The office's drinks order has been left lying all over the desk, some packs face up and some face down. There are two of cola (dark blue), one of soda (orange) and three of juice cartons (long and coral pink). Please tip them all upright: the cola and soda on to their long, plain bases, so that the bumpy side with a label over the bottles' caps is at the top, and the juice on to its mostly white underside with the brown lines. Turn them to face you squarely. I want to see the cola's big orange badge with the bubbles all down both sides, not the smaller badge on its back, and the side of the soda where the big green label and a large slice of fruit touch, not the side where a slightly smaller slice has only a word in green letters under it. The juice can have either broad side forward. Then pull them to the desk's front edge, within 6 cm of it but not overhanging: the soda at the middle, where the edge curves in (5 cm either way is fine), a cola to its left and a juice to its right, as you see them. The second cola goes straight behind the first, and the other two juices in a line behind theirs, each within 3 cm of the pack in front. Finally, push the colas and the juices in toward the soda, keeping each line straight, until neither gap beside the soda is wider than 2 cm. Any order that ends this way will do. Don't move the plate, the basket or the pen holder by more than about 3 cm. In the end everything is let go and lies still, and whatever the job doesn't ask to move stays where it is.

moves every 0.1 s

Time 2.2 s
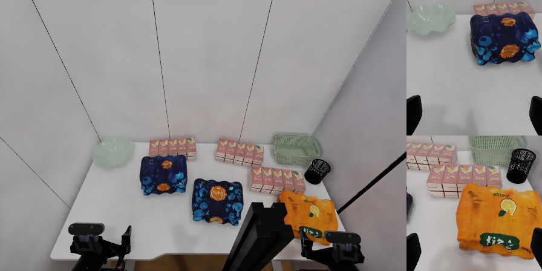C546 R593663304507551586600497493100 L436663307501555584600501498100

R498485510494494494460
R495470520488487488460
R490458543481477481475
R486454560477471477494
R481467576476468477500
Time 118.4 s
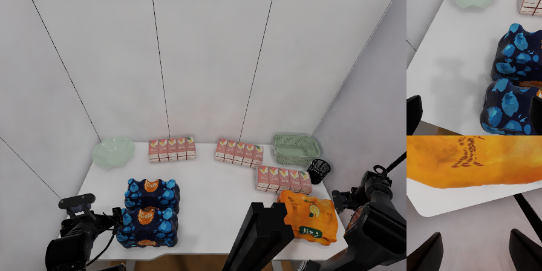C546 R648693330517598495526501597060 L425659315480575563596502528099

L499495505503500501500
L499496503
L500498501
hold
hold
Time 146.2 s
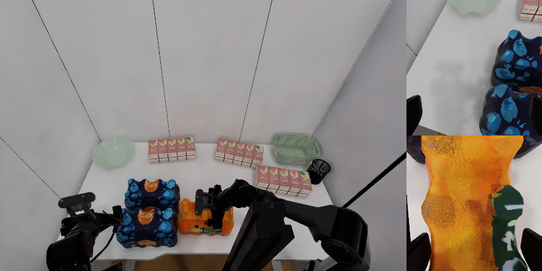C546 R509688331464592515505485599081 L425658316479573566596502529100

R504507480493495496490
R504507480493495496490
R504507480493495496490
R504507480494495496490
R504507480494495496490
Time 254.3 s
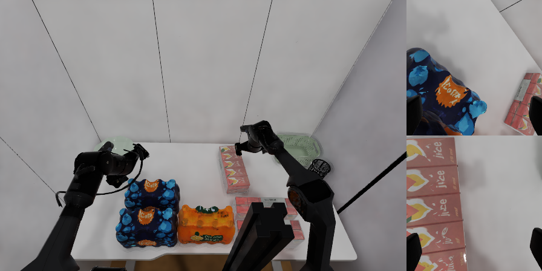C546 R556680396510594534599487506099 L444649352512581558570452553099

R439554518498495492500 L448503427509516537500
R456549511499497494500 L454514424506516539500
R473542506499499495500 L458521423504516541500
R489522504 L468524438501513536500
R496506507503501499500 L477523452499510531500
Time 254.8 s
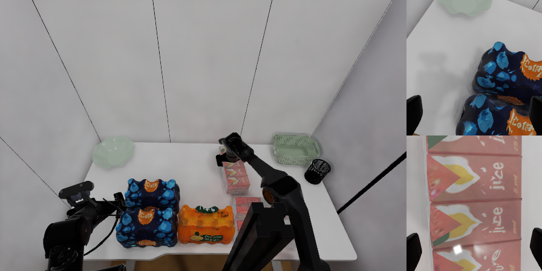C546 R542700398516594528597480511099 L428655320486574566594490532099

R498496507504501500500 L486514475499506518500
R498493507504501501500 L492506490499502510500
R499494506503500501500 L494500499499500504500
R499494506503500500500 L497499501
R499495505 L498499502
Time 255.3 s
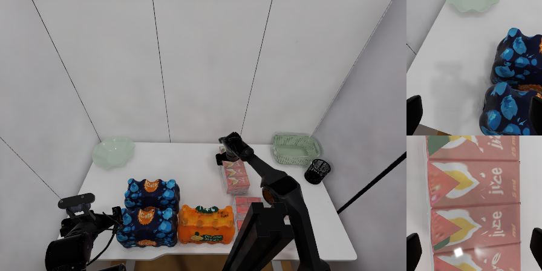C546 R542700399516594530597480510099 L425658316480573565596502528099

R499497503 L498499502
L499499502
L499499502
L499499502
L499499502
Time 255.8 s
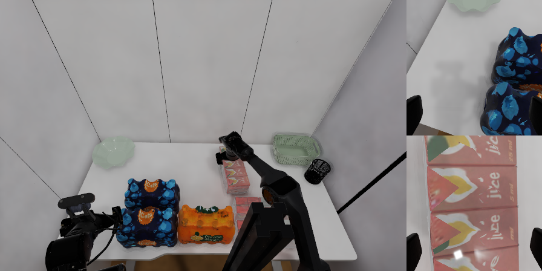C546 R542699400516593532597480510099 L425658316479573565596502528099

L500499502
L500498501
L500498501
hold
hold
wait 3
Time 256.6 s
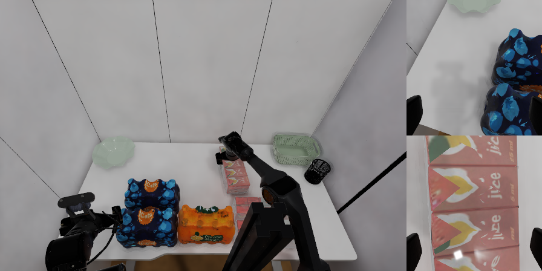C546 R541699400516593532597480510099 L425658316479573565596503528099

R500512500
R500524500
R499529500
R498531499
R513523502500501498500
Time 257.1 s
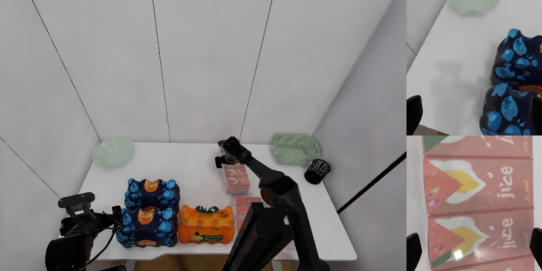C546 R541706400517593531597479509099 L425658316479573565596502528099

R528516504500502496500
R527509504500502496500
R524511501498503498500
R526518497495504497500
R532518496494505504500
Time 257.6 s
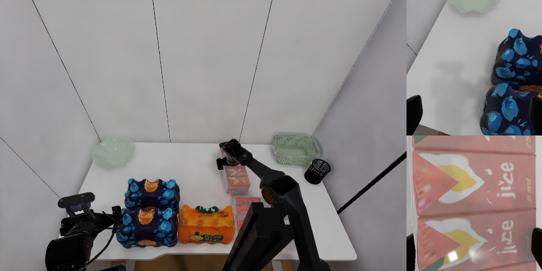C546 R544709400517593532597479510099 L425658316479573565596502528099

R537518495492506510500
R541516495492506515491
R542514495491506518491
R540514494491505520490
R537515493491504521493
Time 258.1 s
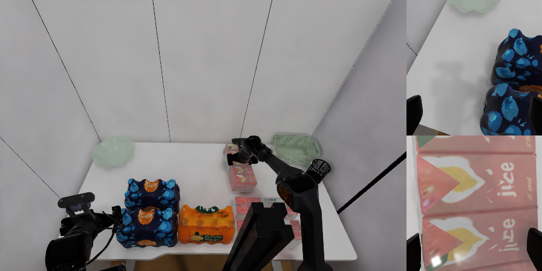C546 R552705401494595530600504509090 L425658316479573565596502528099

R533515493491503521491
R530515493492502521493
R528515493492501521491
R526515494493501521493
R523514495494501520490
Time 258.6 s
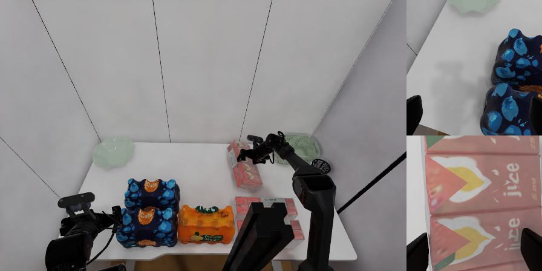C546 R559702402464589528593535508079 L425658316479573565596502528099

R521513495494500518493
R517512495495500512490
R513512496496500506492
R512510496497500503488
R512507496497500501491
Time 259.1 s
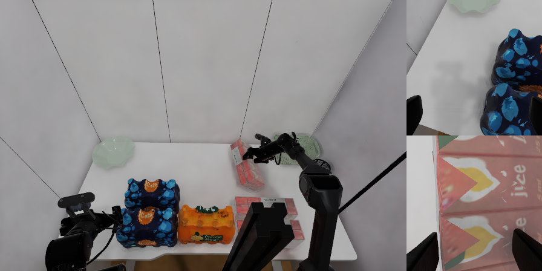C546 R562700403451583527587548508063 L425658316479573565596502528099

R517506497497500501490
R521506498497500501494
R525506500498500500491
R528506500499500499493
R523508500
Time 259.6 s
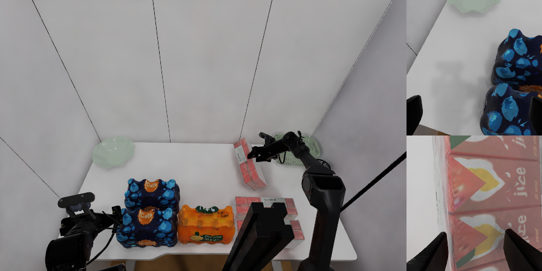C546 R566698403450582527586550508050 L425658316479573565596502528099

R521511499
R518512499
R516512499
R514513498
R512514498
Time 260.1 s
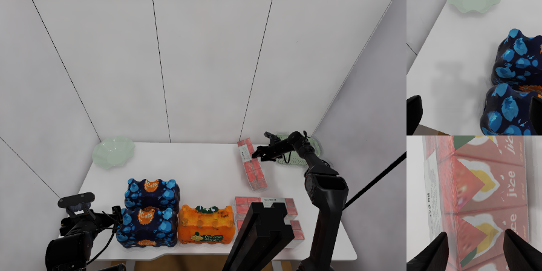C546 R572698404451582528587550507049 L425658316479573565596502528099

R509511497498499499508
R507507497498499500508
R505503497
R498496498
R498497499
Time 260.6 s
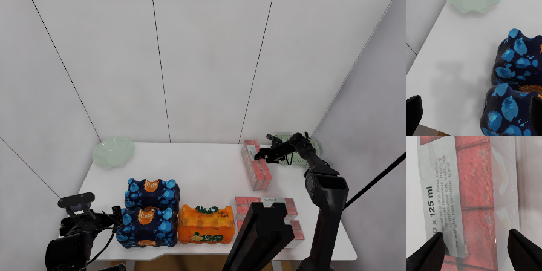C546 R575701403452584526588548506057 L425658316479573565596502528099

R498497500
R498496500
R499496500
R499497500
R499497500
R499498500
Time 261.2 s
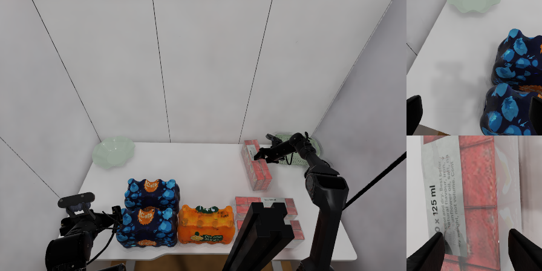C546 R575701403451584526587549507057 L425658316479573565596502528099

R499498500
hold
hold
R500483500
R501467500
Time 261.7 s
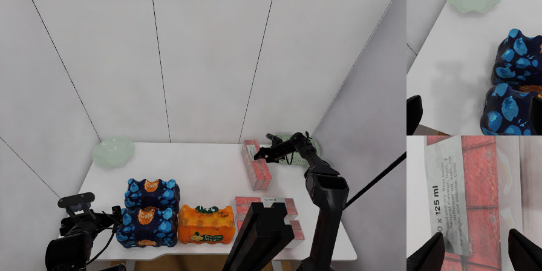C546 R575700403451583526587549507057 L425658316479573565596502528099

R497463499499499487536
R494468496498497473536
R494479498499499462522
R497485502502501458500
R502502504501503468500
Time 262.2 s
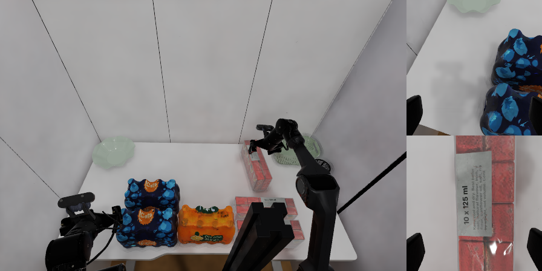C546 R571686403484596525598514512093 L425658316479573565596502528099

R506517505498504479500
R508521503497504490500
R509517502497503495500
R506509501499502497500
R505506501
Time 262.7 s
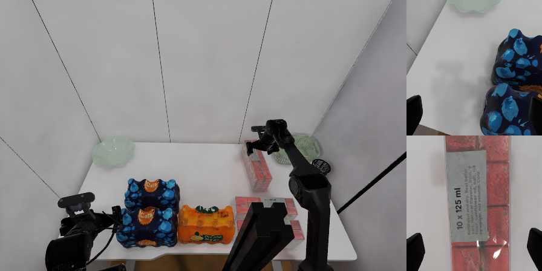C546 R571689404495597523599503511093 L425658316479573565596502528099

R505506501
R505506501
R504506501
R502505501
R501504501
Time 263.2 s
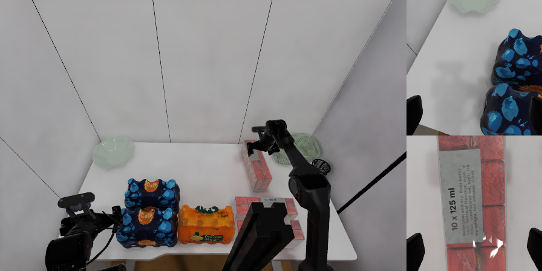C546 R572690404497597523600501510093 L425658316479573565596502528099

R500502501
hold
hold
hold
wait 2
R500509500499500500500
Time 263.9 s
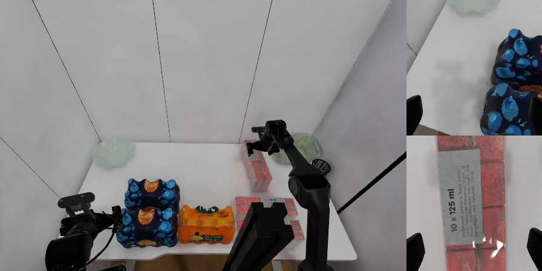C546 R572691404497597523600501509093 L425658316479573565596502528099

R500518500498500500500
R499525500497500499500
R499528499496500499500
R499523499497500500500
R499517500
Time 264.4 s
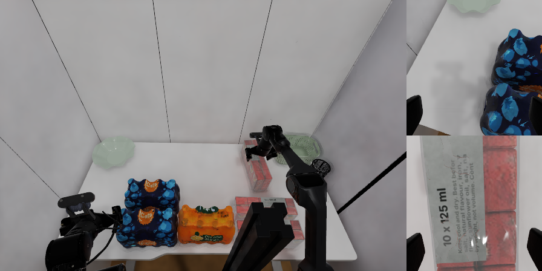C546 R572701403498598519600500509093 L425658316479573565596502528099

R499509501499499500500
R499503501
R499500500500500500460
R499497501500500500460
R499497501500500500460
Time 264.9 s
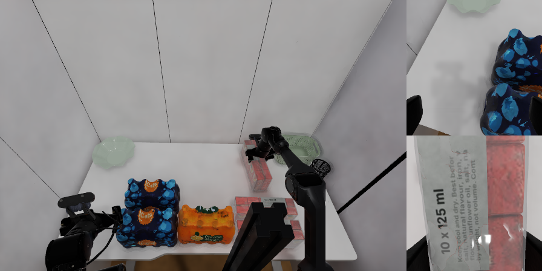C546 R572703403498598517600500509071 L425658316479573565596502528099

R500497501500500500460
R500492501500500500460
R500488501501500500460
R500488497501495500490
R499488493501491500490
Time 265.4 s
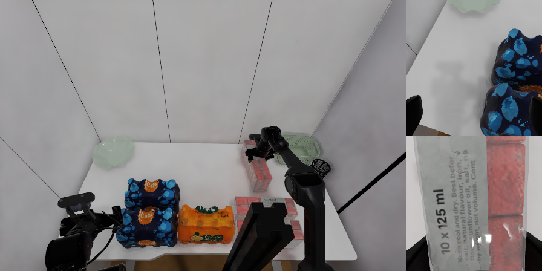C546 R572703403498599517600500509071 L425658316479573565596502528099

R499489488501484500490
R498489483501478501490
R498489481501474501490
R497490482501473501490
R496490483502474501490
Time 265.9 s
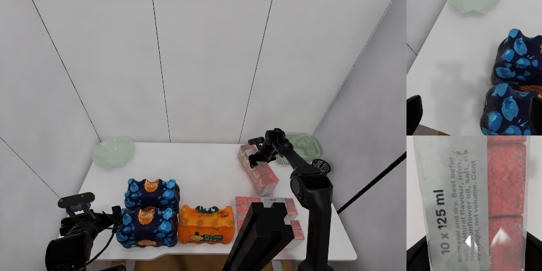C546 R573703397494599514593501536071 L425658316479573565596502528099

R495489484502474501490
R495490484502474502490
R495490483502474502490
R496490483503475502490
R497490483503475502490
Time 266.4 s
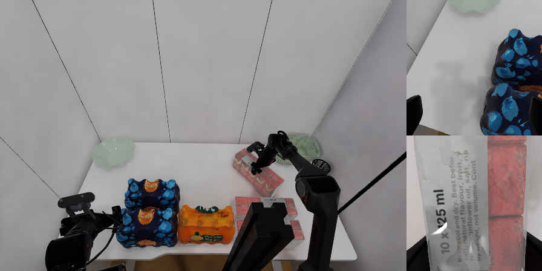C546 R572703389488599510576502565071 L425658316479573565596502528099

R497490484503475502490
R497490484502476502490
R497490484502476502490
R497490483502475502490
R497490483502475502490
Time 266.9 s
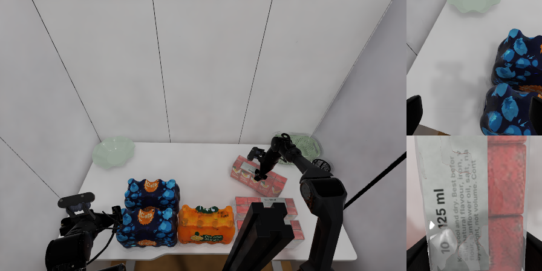C546 R572703384485599507555503583071 L425658316479573565596502528099

R496490483502475502490
R496491480502475502490
R495491477502475502490
R495491472501475503490
R494491470501477503490
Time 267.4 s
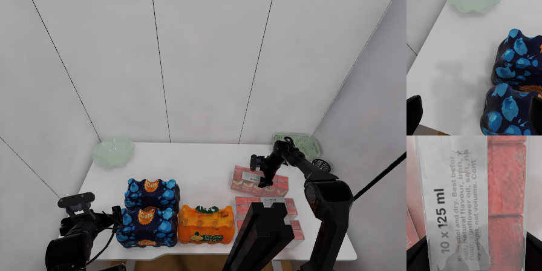C546 R572703375483599501522502598071 L425658316479573565596502528099

R494491476501484503490
R494491477500486503490
R494491478500488503490
R493491481500490503490
R493491483499491503490
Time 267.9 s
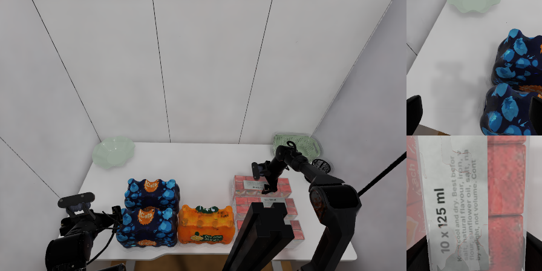C546 R572703368483598499504502600071 L425658316479573565596502528099

R493491485499493503490
R493493487499495503490
R493496487499497503490
R493497489499498503490
R493498493
